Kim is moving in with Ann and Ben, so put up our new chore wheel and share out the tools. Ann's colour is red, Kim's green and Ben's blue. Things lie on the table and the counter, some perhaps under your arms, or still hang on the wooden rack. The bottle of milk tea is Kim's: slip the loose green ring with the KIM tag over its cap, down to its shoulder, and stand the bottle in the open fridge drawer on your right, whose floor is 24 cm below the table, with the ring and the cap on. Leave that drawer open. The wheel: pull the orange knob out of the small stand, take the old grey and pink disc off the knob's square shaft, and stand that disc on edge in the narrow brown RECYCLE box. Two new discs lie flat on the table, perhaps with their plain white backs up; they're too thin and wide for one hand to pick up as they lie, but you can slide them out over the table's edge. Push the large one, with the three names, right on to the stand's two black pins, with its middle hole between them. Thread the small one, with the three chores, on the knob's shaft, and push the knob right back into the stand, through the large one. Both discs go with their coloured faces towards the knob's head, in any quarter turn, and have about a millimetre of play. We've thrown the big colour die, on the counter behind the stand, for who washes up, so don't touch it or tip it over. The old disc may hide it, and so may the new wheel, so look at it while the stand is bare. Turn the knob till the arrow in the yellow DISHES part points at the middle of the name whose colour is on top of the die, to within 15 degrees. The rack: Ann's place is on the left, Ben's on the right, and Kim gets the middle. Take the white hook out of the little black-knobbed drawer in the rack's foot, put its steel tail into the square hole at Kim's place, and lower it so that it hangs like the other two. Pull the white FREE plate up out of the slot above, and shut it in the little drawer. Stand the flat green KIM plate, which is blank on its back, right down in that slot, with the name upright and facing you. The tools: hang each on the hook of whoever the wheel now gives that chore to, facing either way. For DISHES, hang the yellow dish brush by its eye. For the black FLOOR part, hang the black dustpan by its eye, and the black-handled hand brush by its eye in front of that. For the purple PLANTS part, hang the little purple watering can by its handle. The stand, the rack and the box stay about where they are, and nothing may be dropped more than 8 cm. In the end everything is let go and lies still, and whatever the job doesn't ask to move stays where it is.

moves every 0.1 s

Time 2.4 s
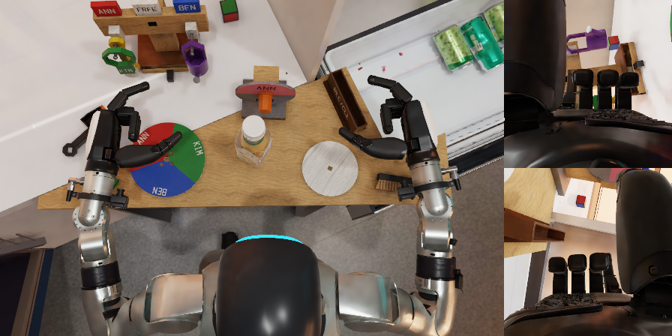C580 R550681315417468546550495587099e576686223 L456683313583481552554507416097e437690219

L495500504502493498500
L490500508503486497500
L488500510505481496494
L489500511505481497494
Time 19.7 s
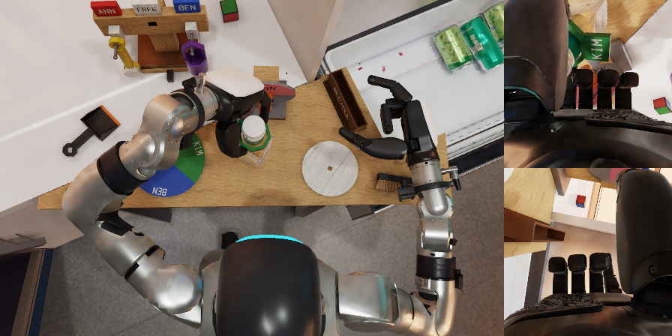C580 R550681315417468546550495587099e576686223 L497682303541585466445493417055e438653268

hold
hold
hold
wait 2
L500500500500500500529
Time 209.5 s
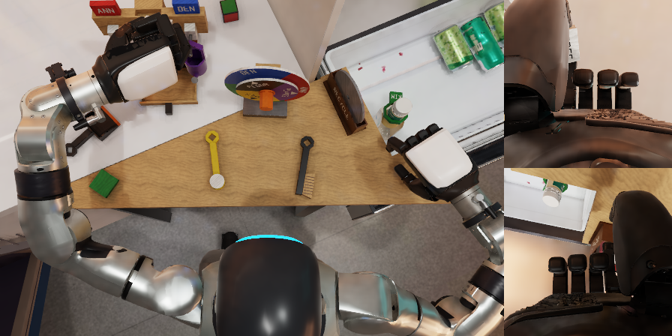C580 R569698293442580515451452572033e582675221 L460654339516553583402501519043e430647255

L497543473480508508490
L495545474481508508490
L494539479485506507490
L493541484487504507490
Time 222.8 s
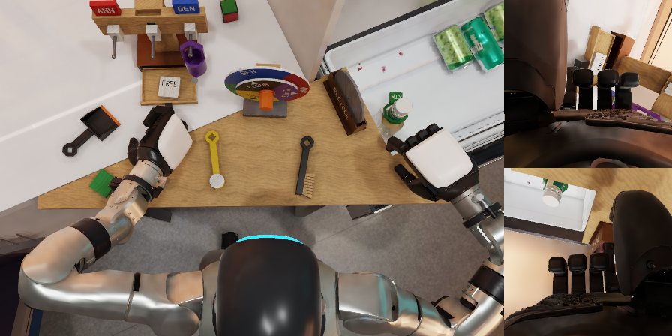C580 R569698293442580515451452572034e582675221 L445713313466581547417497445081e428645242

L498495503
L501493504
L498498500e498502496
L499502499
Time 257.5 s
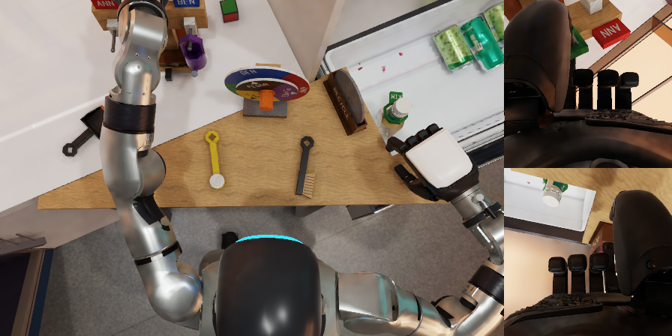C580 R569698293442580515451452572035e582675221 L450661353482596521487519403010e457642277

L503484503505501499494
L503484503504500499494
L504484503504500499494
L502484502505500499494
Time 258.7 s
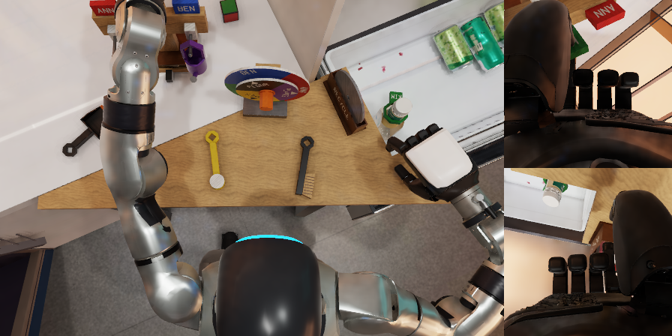C580 R569698293442580515451452572035e582675221 L450657354483595525487523404010e457640277

hold
hold
hold
hold
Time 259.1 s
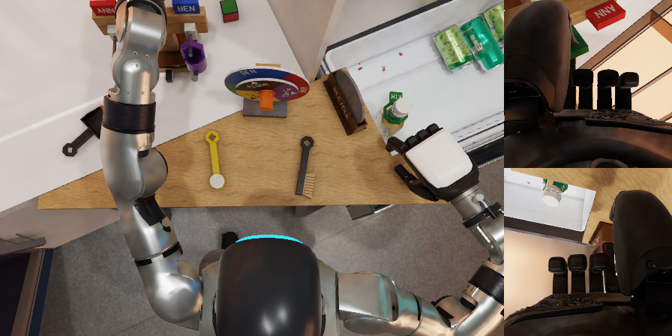C580 R569698293442580515451452572035e582675221 L450657354483595525487522403010e457640277

hold
hold
hold
hold
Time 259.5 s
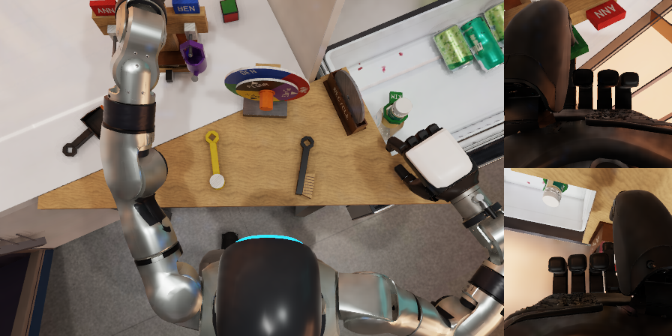C580 R569698293442580515451452572035e582675221 L450657354483595525486522403010e457640277

hold
hold
hold
hold
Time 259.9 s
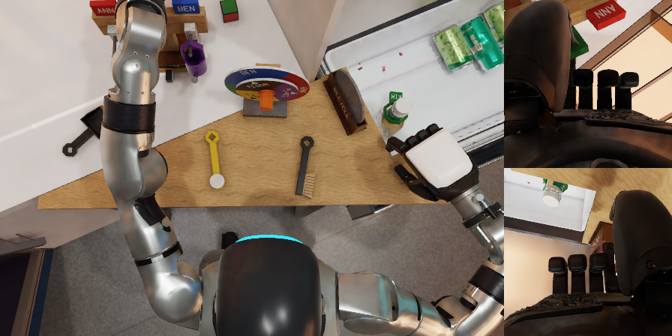C580 R569698293442580515451452572035e582675221 L450657354483595525486522403010e457640277

hold
hold
hold
hold
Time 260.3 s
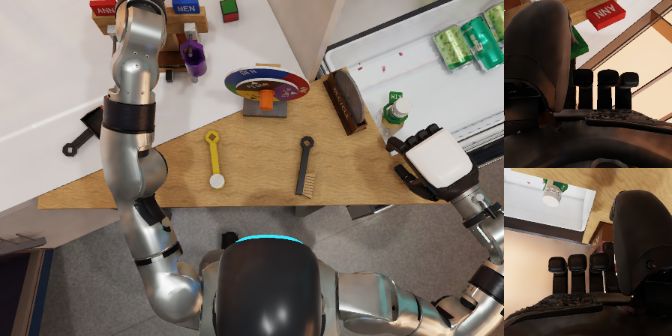C580 R569698293442580515451452572035e582675221 L450657354483595524487522403010e458640277

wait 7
L500502501500499500494
L500505502499498500494
L500504502
L500502501
L499500501
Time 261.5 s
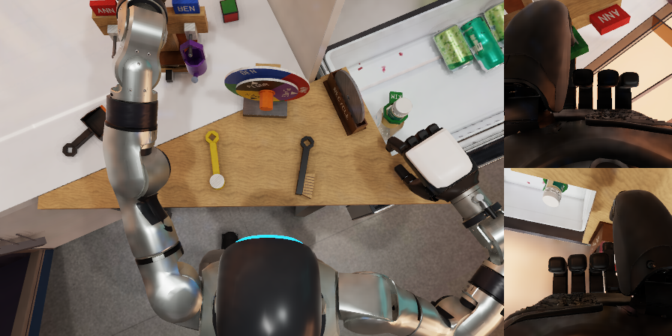C580 R569698293442580515451452572035e582675221 L450659354484596523488521403010e458640277

L500501501
L500503501
L498504500
L499506500
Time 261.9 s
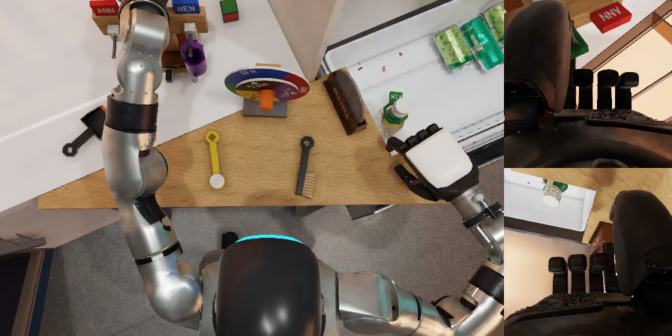C580 R569698293442580515451452572035e582675221 L451660355483595524488522403010e457641277

L499508500
L499508499
L499507499
L499508499
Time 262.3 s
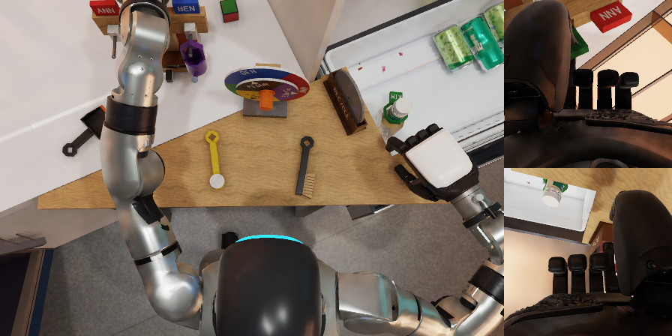C580 R569698293442580515451452572035e582675221 L451660355483595526488524404010e456642277

L499508499
L499508499
L499508499
L499507499
L500507499
L499507499
L499507499
L499507499
L499507499
L499507499
L500502498
L500498497497499501494
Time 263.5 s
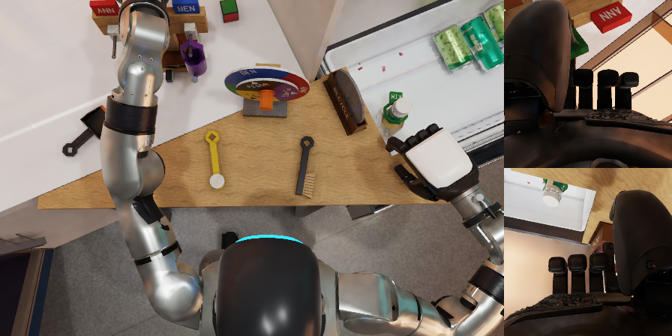C580 R569698293442580515451452572035e582675221 L451660355483595525488523403010e456642277

L500498497497499501494
L499499498
L499498499
L499498500
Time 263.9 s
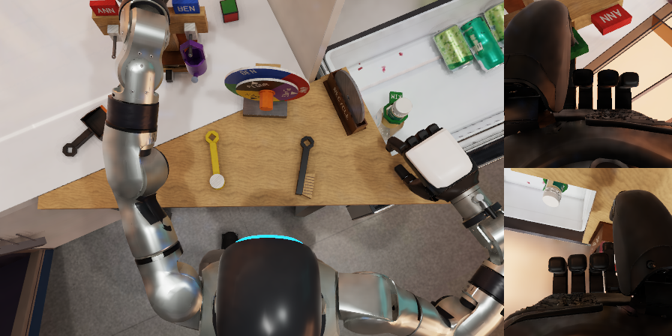C580 R569698293442580515451452572035e582675221 L451660354483596523489521403010e458641277

L499498499
hold
hold
L499498500
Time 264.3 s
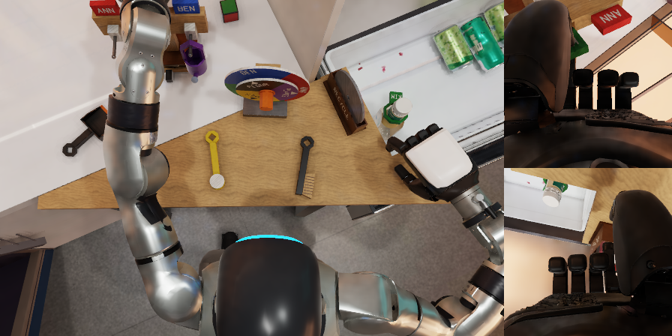C580 R569698293442580515451452572035e582675221 L451660354483596522488521403010e458641277

hold
hold
L500498501
hold
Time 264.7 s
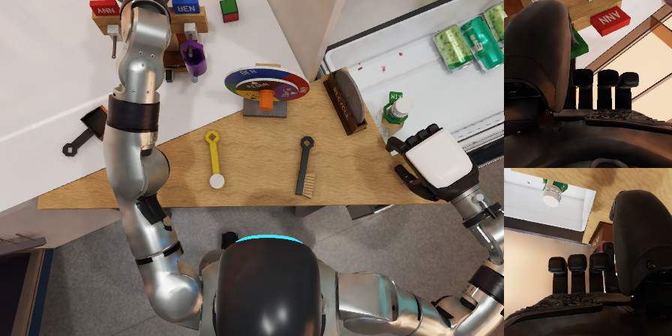C580 R569698293442580515451452572035e582675221 L450660354482596522489520403010e458641277

L500498501
L501498501
L501498501
L501500501
L501502501
L501504501
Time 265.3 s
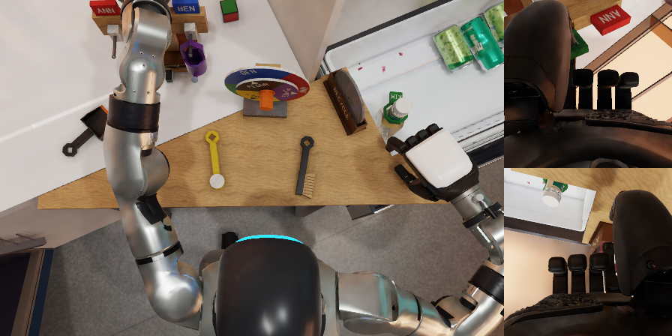C580 R569698293442580515451452572035e582675221 L451660354482596523488521403009e458641277

L500506500
L499506500
L499506500
L499506500
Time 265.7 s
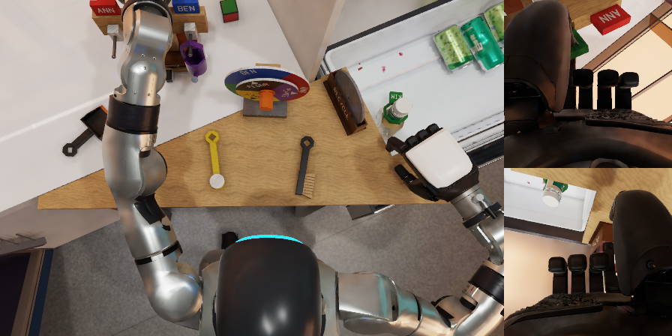C580 R569698293442580515451452572035e582675221 L451660354481595524488522403009e457642277

L499506500
L499506500
L499506500
L499506500
L499506500
L500506499
L500506499
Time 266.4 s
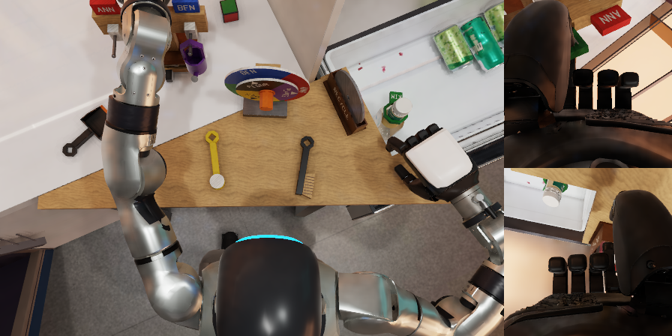C580 R569698293442580515451452572035e582675221 L451660354482595524489523403009e457642277

L500505499
L500506499
L500506499
L500502498
L500499498
L499497497
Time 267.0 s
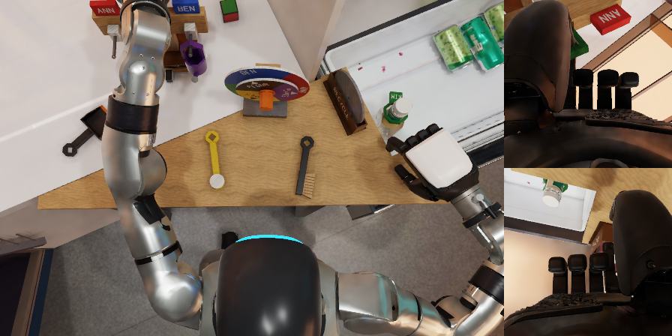C580 R569698293442580515451452572035e582675221 L450660354482596524489522403009e457642277

L500493497
L500494497
L501494498
L501495499
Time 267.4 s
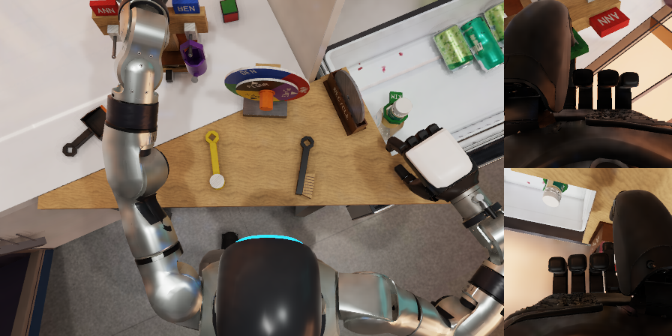C580 R569698293442580515451452572035e582675221 L450660353482596522489520403009e458641277

L501498499
L501500499
L501501500
L501503500
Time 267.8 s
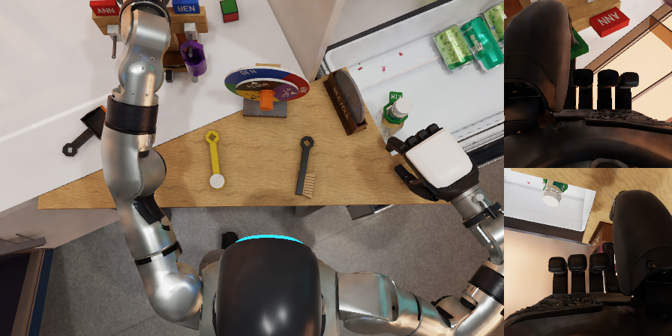C580 R569698293442580515451452572035e582675221 L450660353482596523489521403009e456642277

L501505500
L501505499
L501505499
L501505499
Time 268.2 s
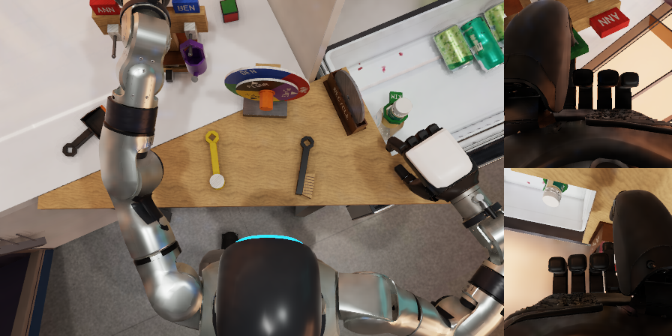C580 R569698293442580515451452572035e582675221 L450660354482595524489522403009e455643277

L501505499
L501505499
L501505499
L501505499
L501505499
L501504499
L501504500
L501505500
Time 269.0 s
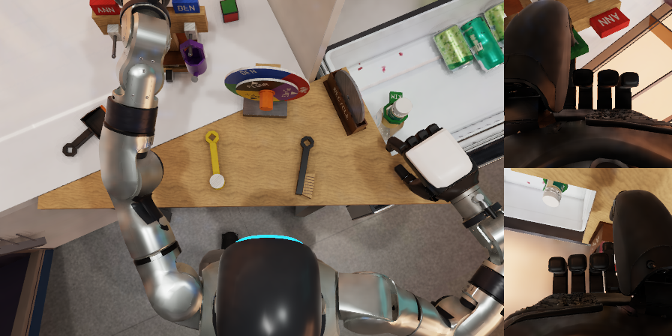C580 R569698293442580515451452572035e582675221 L450660354482595524489522403009e455643277

L501505499
L501504499
L501505499
L501504500497499500495
